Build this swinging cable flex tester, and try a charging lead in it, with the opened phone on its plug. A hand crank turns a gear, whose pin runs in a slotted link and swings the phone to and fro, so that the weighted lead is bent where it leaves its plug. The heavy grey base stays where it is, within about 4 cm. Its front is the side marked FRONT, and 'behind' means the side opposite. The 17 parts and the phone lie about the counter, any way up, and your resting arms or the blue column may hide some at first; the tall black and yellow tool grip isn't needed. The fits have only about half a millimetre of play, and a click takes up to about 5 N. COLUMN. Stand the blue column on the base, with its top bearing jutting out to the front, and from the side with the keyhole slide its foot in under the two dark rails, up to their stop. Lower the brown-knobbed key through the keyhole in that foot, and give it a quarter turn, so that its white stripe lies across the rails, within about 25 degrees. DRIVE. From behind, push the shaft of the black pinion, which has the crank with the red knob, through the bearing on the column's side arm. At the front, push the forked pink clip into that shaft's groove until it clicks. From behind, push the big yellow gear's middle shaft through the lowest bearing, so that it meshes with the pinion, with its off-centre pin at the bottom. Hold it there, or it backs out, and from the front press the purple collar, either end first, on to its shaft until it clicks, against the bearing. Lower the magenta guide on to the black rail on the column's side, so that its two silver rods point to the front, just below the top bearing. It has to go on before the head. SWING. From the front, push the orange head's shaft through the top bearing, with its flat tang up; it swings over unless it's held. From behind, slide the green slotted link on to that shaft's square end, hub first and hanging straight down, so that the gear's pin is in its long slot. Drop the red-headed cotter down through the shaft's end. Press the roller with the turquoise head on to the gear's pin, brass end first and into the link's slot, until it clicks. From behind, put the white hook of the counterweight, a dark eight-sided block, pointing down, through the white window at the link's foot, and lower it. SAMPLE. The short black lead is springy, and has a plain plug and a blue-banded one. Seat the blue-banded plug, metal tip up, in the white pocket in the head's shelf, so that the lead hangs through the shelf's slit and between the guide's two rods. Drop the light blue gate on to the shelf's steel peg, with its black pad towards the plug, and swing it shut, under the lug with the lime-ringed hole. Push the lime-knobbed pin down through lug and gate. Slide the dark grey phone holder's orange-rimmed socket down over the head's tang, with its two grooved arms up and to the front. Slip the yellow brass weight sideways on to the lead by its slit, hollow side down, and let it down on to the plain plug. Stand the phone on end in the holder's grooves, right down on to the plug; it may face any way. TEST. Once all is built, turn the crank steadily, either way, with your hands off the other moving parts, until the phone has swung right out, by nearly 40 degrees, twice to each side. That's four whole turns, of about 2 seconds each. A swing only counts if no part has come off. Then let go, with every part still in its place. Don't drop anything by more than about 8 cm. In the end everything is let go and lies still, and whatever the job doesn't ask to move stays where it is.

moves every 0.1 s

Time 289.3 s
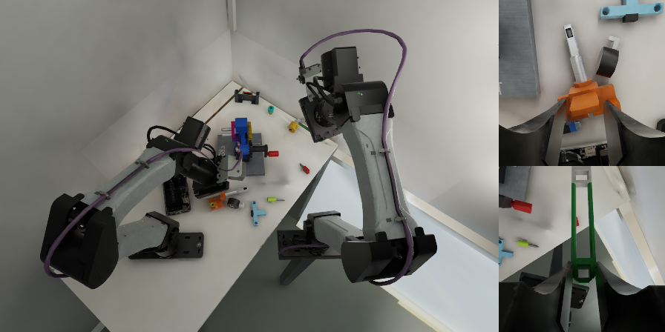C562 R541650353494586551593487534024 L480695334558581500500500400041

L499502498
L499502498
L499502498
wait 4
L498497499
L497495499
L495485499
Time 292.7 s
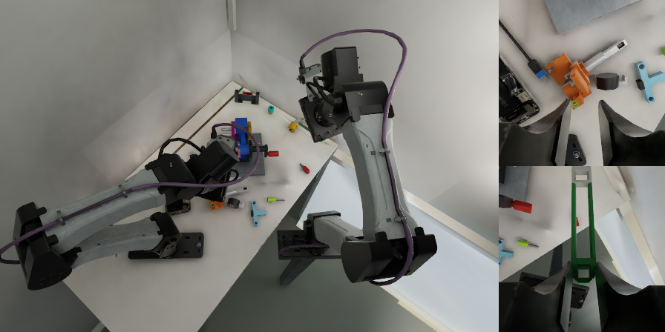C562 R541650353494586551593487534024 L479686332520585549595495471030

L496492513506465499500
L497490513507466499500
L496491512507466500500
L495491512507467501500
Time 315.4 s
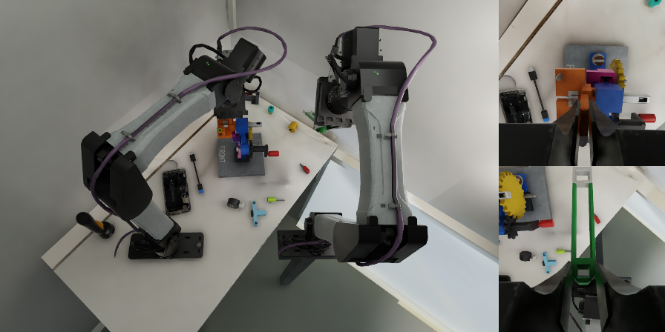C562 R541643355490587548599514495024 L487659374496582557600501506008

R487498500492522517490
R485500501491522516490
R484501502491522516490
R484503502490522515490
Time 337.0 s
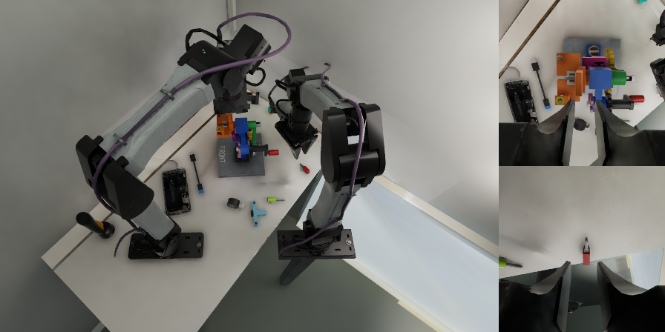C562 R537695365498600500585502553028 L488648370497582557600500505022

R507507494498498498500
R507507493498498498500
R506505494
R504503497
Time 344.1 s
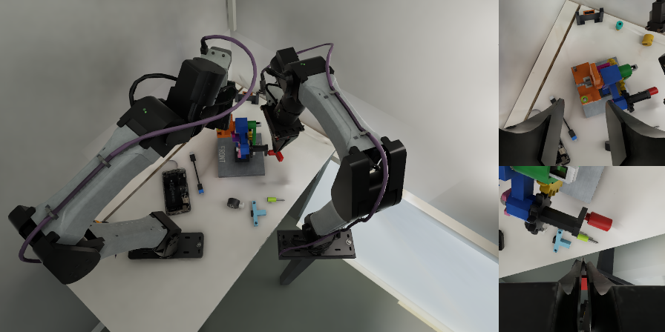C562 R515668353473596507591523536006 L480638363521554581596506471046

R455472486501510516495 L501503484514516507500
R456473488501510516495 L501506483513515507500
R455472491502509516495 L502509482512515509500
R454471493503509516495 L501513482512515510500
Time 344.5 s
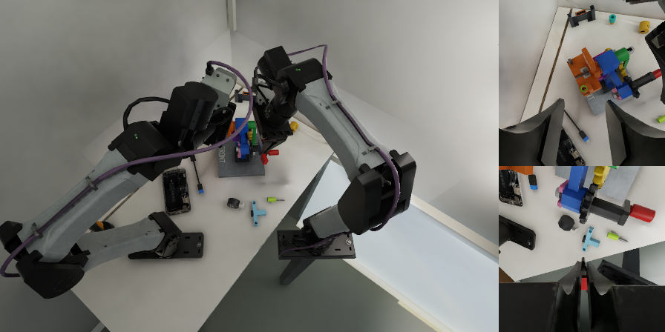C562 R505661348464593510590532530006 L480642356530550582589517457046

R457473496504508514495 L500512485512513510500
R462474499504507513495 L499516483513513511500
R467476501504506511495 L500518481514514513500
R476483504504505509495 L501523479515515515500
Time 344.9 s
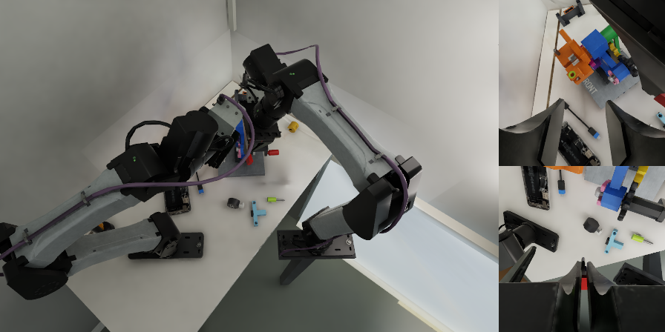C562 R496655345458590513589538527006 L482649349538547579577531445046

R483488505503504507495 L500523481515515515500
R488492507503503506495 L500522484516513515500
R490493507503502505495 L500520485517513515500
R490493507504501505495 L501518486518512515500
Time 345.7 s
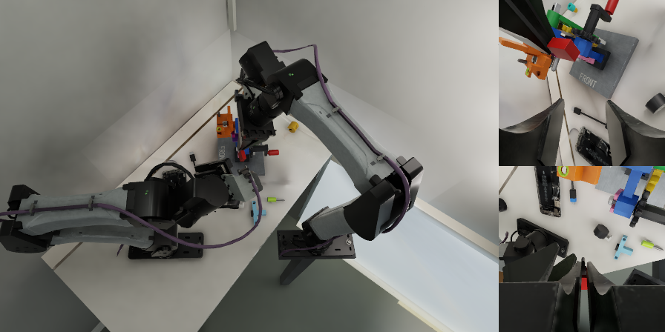C562 R493653346454587517588541524006 L486664335551543575537567436046

R498499500 L500509493520508514500
L501506494520508515500
L502505494521507515500
L502504495521506517500
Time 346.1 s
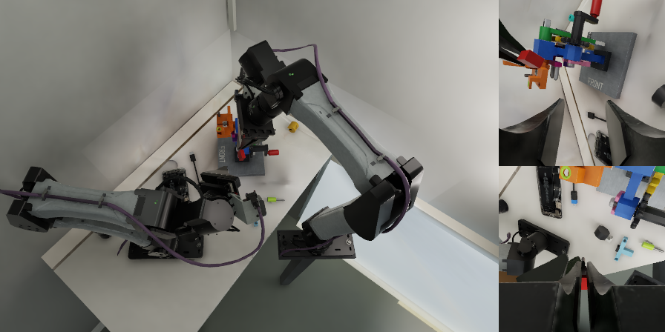C562 R493652346454587518588541525006 L488666331554539575517581444046

L502503496521506518500
L502498498522505518500
L502496498522505518500
L502492499522505518500
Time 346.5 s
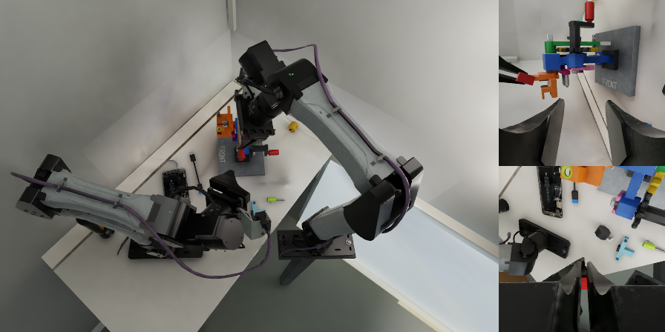C562 R493652346454587517587542525006 L491667329552537577496591458046

L502488499523504519500
L503480501523503518500
L505474501523503518500
L502475502518502512500
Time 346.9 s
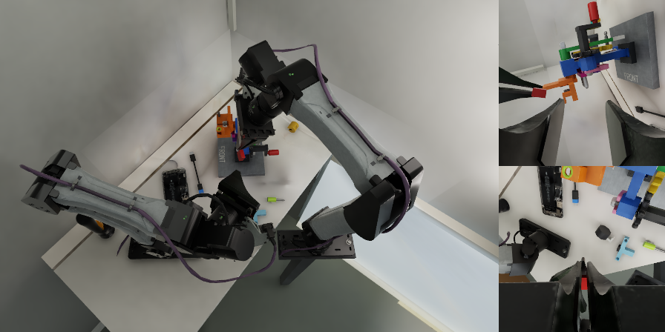C562 R493652346453587517587542525006 L493664329549534580475594475046

L501476503516501510500
L499477503514501509500
L500477503514500508500
L500479503513500507500
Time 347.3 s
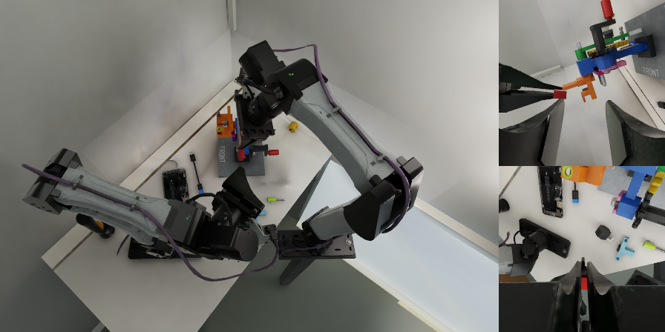C562 R493652346453587517587542525006 L495660329548531582466593484046

L498483503512499507500
L499483503510499505500
L499482503510499504500
L498482503510499504500
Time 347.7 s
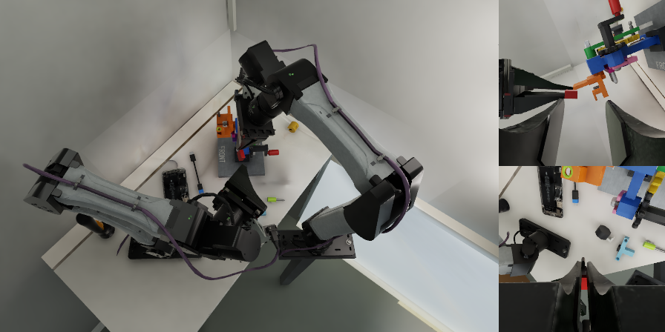C562 R493652346453587517587542525006 L495657329547529583460591491046

L498484503509499503500
L498486503507498502500
L497489502506498500500
L497490502505498500500
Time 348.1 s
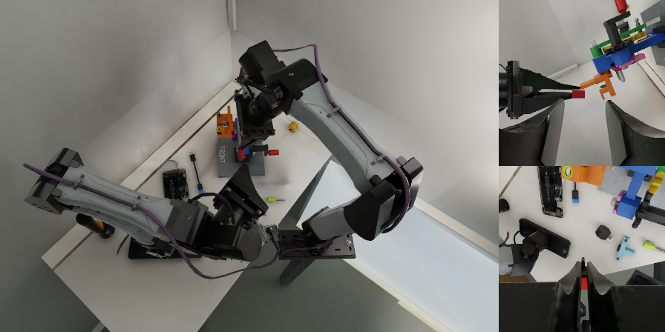C562 R493652346453587517587542525006 L496655330547528584457590494046

L496491502504498499500
L496492502504498499500
L496493502503498499500
L497495501
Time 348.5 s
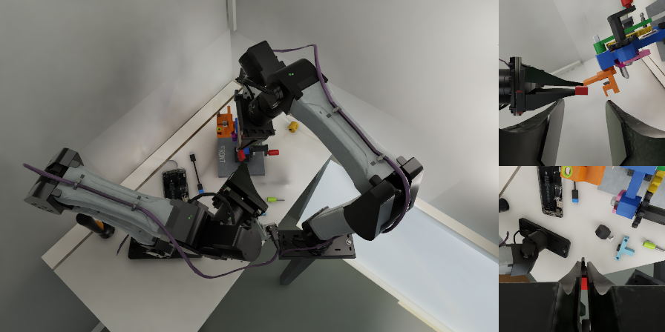C562 R493652346454587517587542525006 L495654330546526585457590496046

L498496501
L499498500
hold
hold
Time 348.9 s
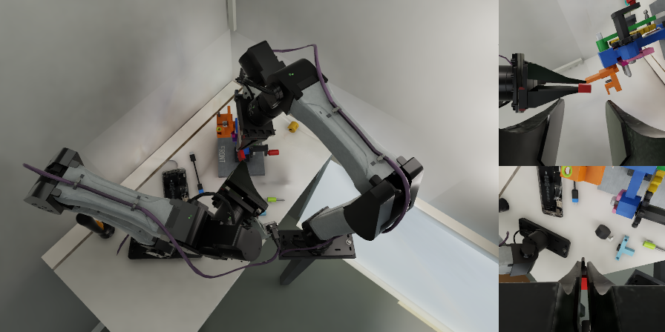C562 R493652346454587517587542525006 L495653330545524586458591496046

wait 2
L500501502
L500501504
L502501507499501500500
L504503510
L507507511498503500500
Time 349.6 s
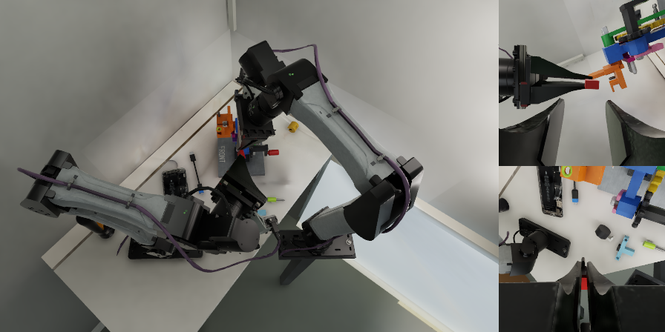C562 R493652346454587517587542525006 L494650333543523587460592496046

L510512510498505502500
L511513506498506503500
L513511504498506502500
L513511504498506502500
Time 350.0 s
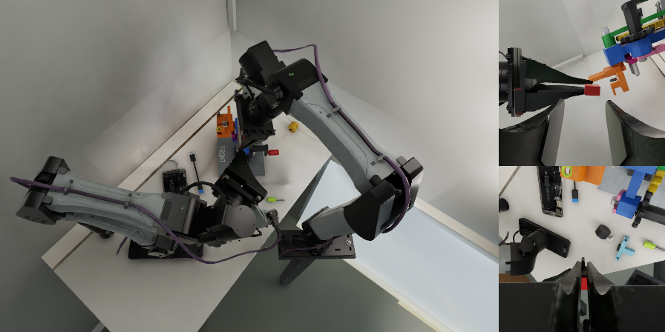C562 R493652346454587517587542525006 L495651336543523587459591496046

L511512505498505501500
L510513505498505501500
L511512503498506501500
L510511501498506500500
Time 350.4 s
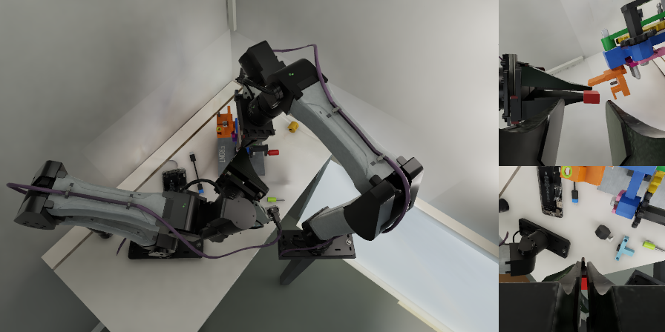C562 R493652346454587517587542525006 L496652339543524587458591496046

L509510500498505500500
L507510500498504500500
L506509500498504500500
L506510499498503500500
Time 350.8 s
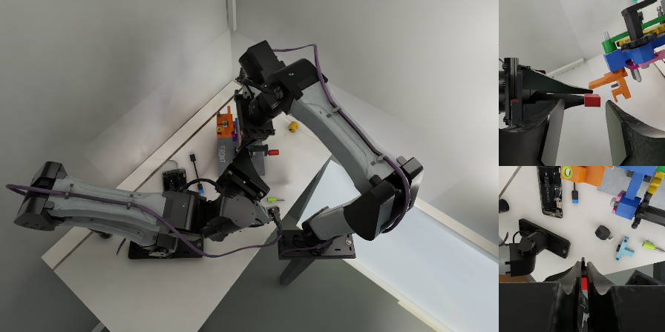C562 R493652346454587517587542525006 L496652339544524586458591497046

L505510499498503500500
L505508499498503500460
L504506499499503500460
L503503499499502500479
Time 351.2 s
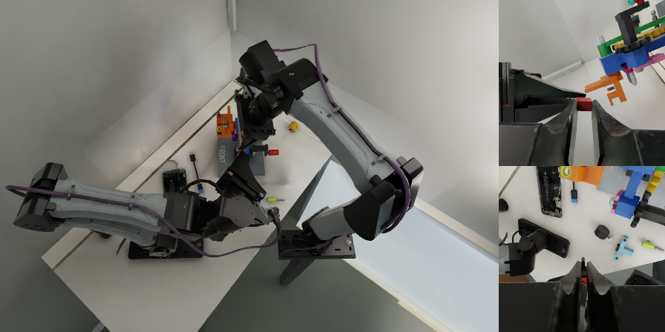C562 R493652346454587517588541525006 L497654339545525586458591496015

L503500498499502499492
L503500498499502500492
L502500499499501500492
L502500499
L502500499
L502500499
L502500499
L502500499
L502500499
L502500499
L502500499
L502500499
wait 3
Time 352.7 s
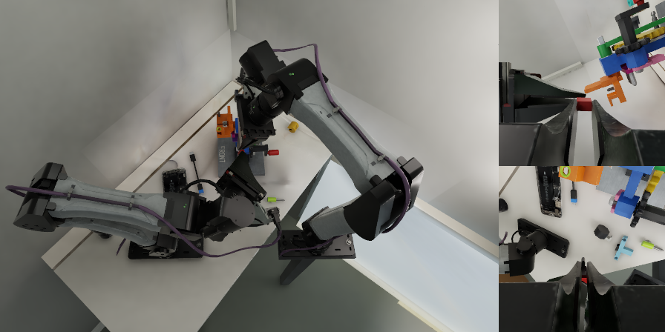C562 R493652346454587517588541525006 L497654339545525586458591496015

R499501500500500501514
R499501500500500501512
R499500500500500501510
R500500502 L497498501
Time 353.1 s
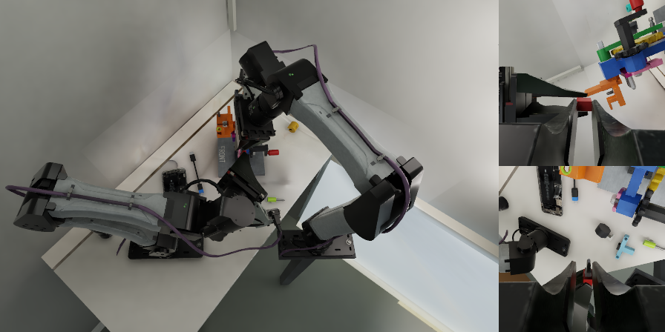C562 R493652346454587516587542525017 L498654339547526584458591495015

R500499502 L497498502
R500499502 L497498502
R500499502 L497498502
R500499502 L498498501
R502497502 L498498501
R504494503 L498498501
R505491503 L498498501
R505488502 L498498501
R506485501 L498499501
R508484501 L498500501
R508484501 L498502501
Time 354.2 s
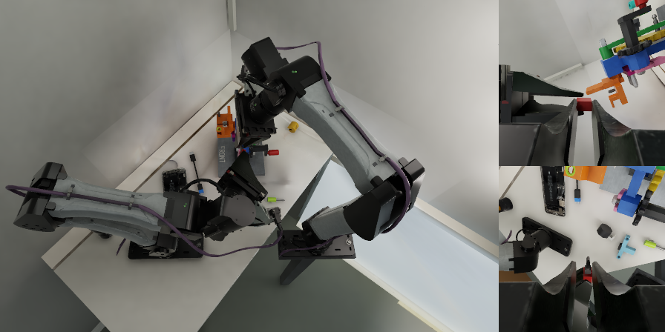C562 R493650346452586517587543525017 L497653339546525585459591496015

R509486500 L499503500
R509489499 L500504500
R511495499499500496500 L500503500
R511499498499500495500 L499503500
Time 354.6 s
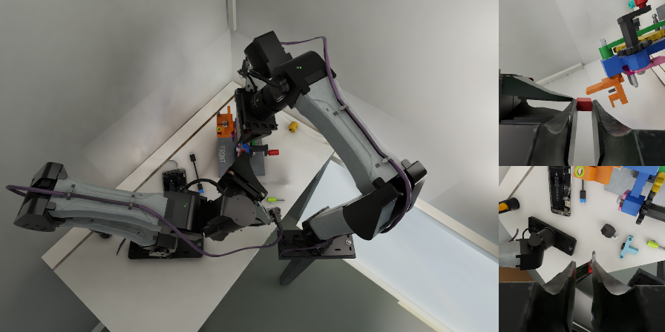C562 R493647346450585517585545525017 L497653339546525585458591496016

R510499499499500495500 L500503500
R510499500500500495500 L499503500
R509499500500500495500 L499503500
R509500500500500496500 L500503499
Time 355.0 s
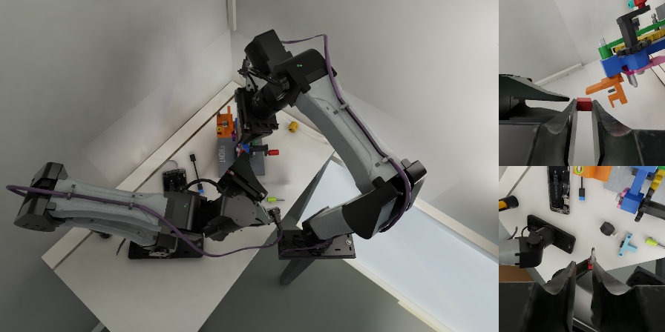C562 R494646346451585516586545526017 L497654339546525585458591496016

R508501500500501496500 L500502500
R506502501500501497500
R503501502
R501501502
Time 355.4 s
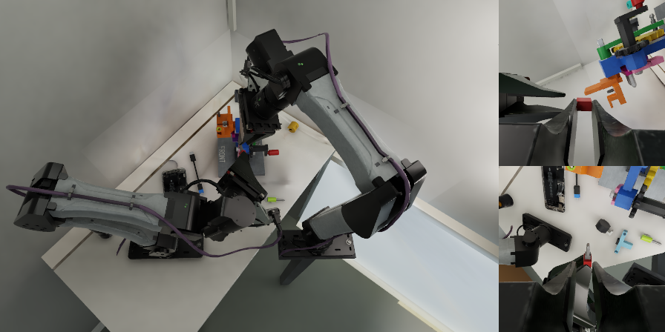C562 R495646346453587516587542525017 L497654339546526585458590496016

hold
hold
hold
R508487501501502500500
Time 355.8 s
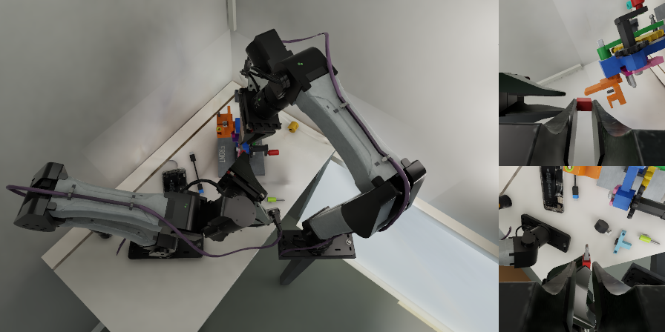C562 R496646346454587517587542525017 L497654339546526585458591496016

R516475502502504499500
R527474501505509498500
R535483496506513496500
R542501492507517495500 L498498503499499496490
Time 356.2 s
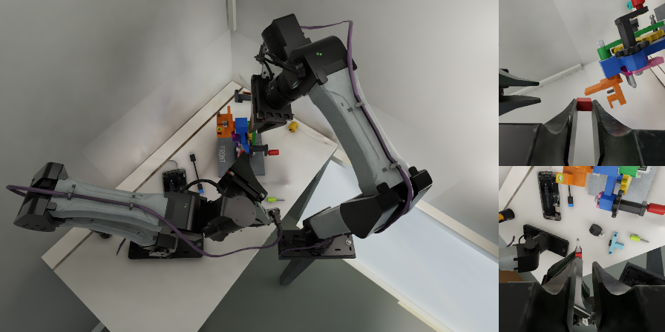C562 R503639349457586527590539518017 L498654339546525585458591496016

R546509490509519495500 L495497506499497493490
R533511492507515497500 L495496506499497493490
R528514499509515498500 L493493510497495490490
R527519505510515498500 L492491514496494486490
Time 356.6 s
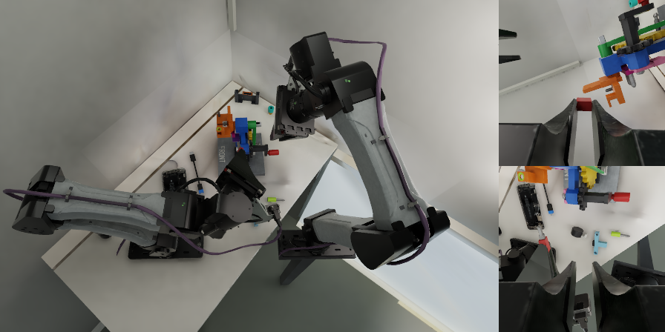C562 R515643345466586538594534507017 L496653341545523586464593494016

R527521505509515498500 L492491515496494486490
R529519506511516498500 L492490515495493483490
R529520508514517498500 L494490515494493481490
R525520507512515498500 L495492514494494482490
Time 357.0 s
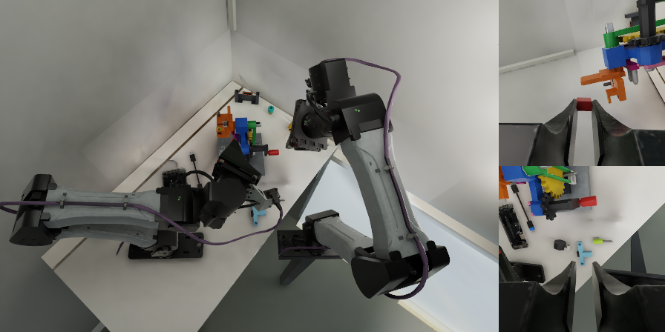C562 R526651345476584549595531494017 L492651346540521589477597488015

R526518507513516498500 L495488515493493479490
R528517510515518498500 L495485517492492476490
R525516510514517498500 L495482520491491474490
R519510509512515498500 L498478520490490472490
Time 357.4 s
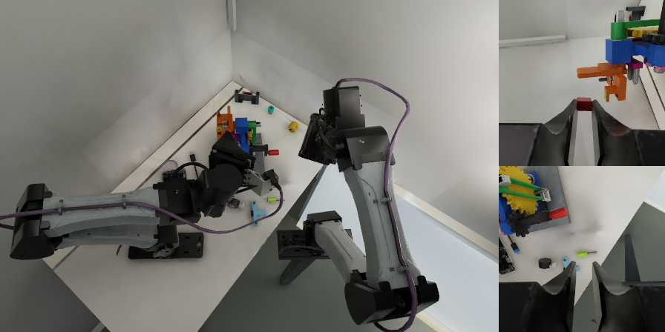C562 R534657344487579560594529482017 L488650352534519592496598481015

R510502511510509500500 L502477519490491471490
R505500511508507501500 L504479518489491471490
R503500510506505501500 L506483518488492473490
R501499508505503501500 L506485517487492473490
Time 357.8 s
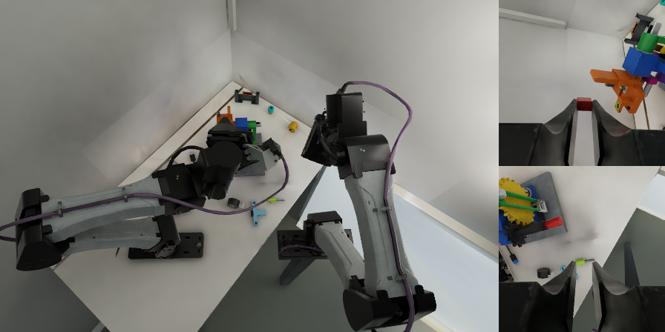C562 R536657345491577564593529479017 L487644359528519594524593474015

R500499507505502501500 L508487515486492474490
R499500507504502501500 L508489513486492475490
R500500505504502501500 L510491512485492476490
R499499504 L510494512484491477490
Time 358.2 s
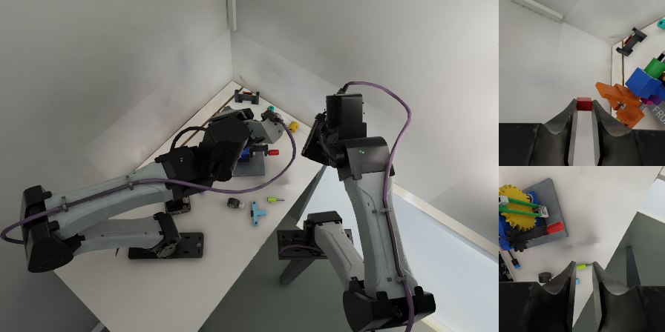C562 R536657347492575566593530478017 L489640364524523594549581468016

R500499502 L512495511484490477490
L513497509483490477490
L514499508483490478490
L513500507482489478490
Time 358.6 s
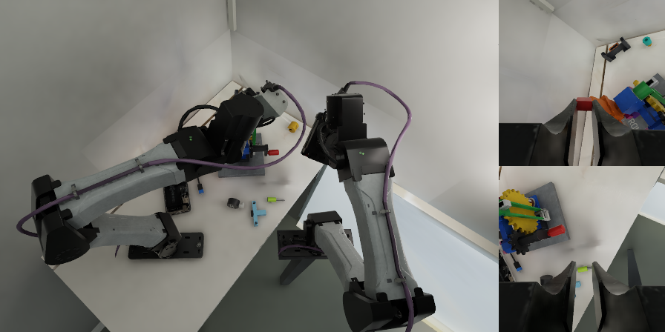C562 R536657347492574567592531478017 L493638368520530593568564465016

L514502506482488479490
L514504505481487479490
L514507503480486481490
L513509502480486481490
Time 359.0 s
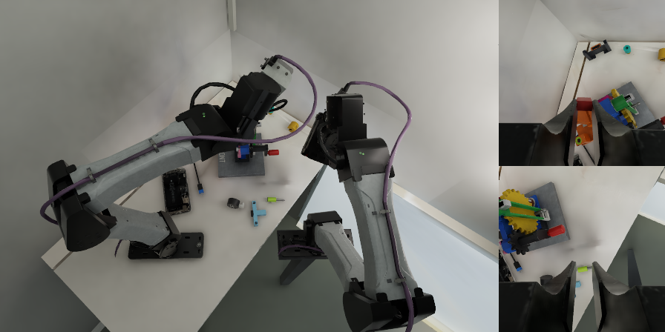C562 R536657347492573567592531478017 L499638371516540590584543466016

L512512501480485483490
L511515501480484484490
L510517501479483485490
L509519500479482486490
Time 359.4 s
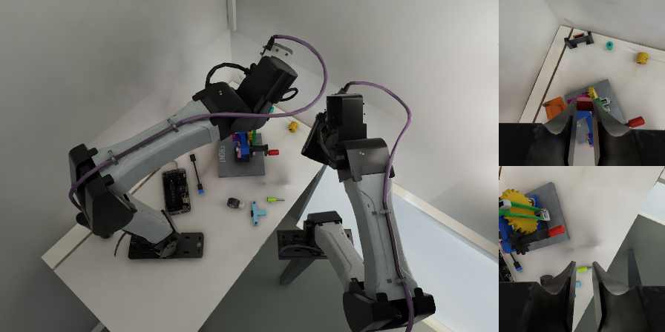C562 R536657347492573567592531478017 L504641373512552584594523473016

L506521499479481487490
L504523499479480488490
L501526499480479489490
L498526499481480491490
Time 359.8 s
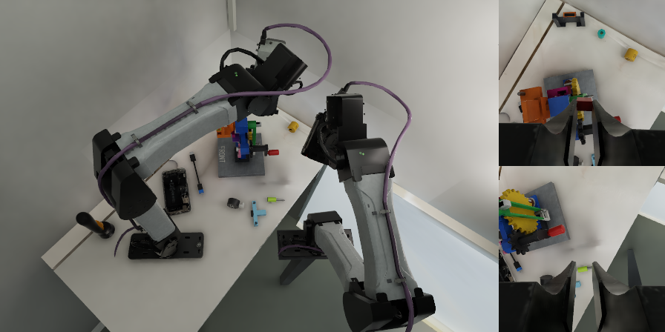C562 R536657347492573567592531478017 L506647375505565576599506488016

L497522497484484494490
L496518497488487496490
L496514496490490497490
L496512497492491498490
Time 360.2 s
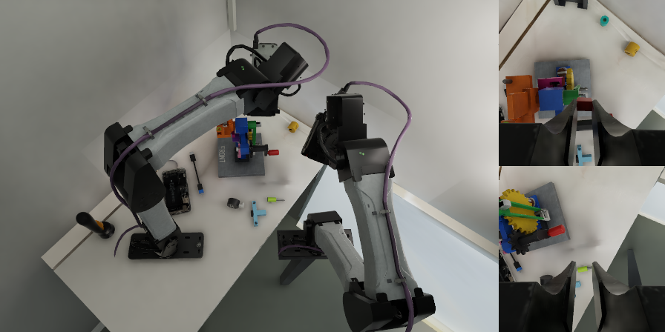C562 R536657347492573567592531478017 L506652375501572569600500498016

L496512499493492499490
L497510500494493500490
L497510500495494500490
L497510499495495500490
